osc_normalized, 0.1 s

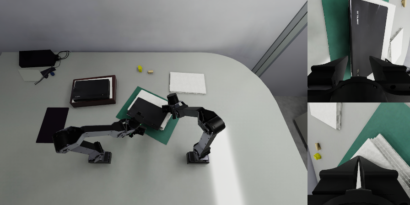R 349 -139 69, 63 13 -76, -75 -14 -65, 0. L 208 53 98, 59 -33 -74, 65 -35 67, 50. Camera -198 -16 1028, 50 -1 -86, 0 -100 1

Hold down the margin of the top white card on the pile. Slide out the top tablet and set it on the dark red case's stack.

[0.000, 0.000, 0.000, 0.000, 0.000, 0.000, 1.00, 0.010, -0.008, -0.063, -0.072, -0.105, -0.002, -0.11]
